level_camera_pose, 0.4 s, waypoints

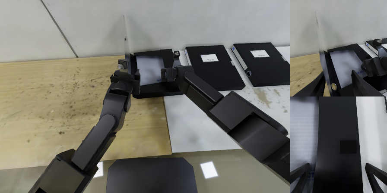R 143 548 455, -6 80 60, 99 0 10, 100. L -55 386 341, 21 21 96, 98 2 -21, 45. Base. Camera 575, -1 86 50, 100 1 0
R536637364494580560599500510100 L486596335521521596598502479045 B500500500

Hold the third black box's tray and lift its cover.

R539626362494580560599500510100 L496600337519526595596514477045 B500500499
